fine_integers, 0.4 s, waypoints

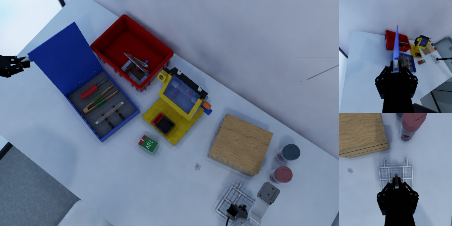R 505 -329 38, 35 0 -94, 2 -100 1, 10. L 454 438 208, 80 -38 -46, -21 -90 38, 17. Camera 383 -143 1030, 23 17 -96, 60 -80 0
50457,-32861,3788,30896,248,5551,996,45446,43845,20787,23596,-53,12957,1721

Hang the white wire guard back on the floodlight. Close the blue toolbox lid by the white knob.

50457,-32858,3788,30890,244,5560,0,44140,38251,21862,22072,1383,11693,0
